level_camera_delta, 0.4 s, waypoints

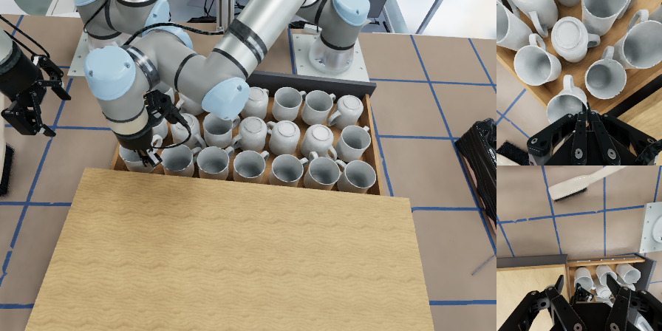R -352 556 416, 17 98 5, 11 -7 99, 87. L -199 688 394, -2 100 4, 71 4 -71, 5. Camera 795, 6 87 49, 100 -7 0

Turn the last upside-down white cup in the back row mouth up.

R500500500500500500501 L500519501500500500495
